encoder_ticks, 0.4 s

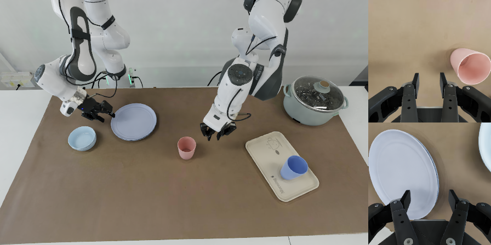R joints -2 -10 -7 -146 33 125 -33, 417 -367 65, -4 47 -88, 6 -88 -47, 66. L joints -13 19 -18 -92 1 112 -31, 596 116 164, -1 -8 -100, 7 -99 8, 36. Camera 1024 -25 892, -57 3 -82, 3 100 1
2029,1936,1972,390,2421,3474,1675,66,1901,2266,1841,1002,2063,3325,1695,36

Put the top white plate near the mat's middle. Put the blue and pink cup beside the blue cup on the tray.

2029,1936,1972,390,2421,3474,1675,66,1861,2304,1835,1035,2082,3340,1642,36
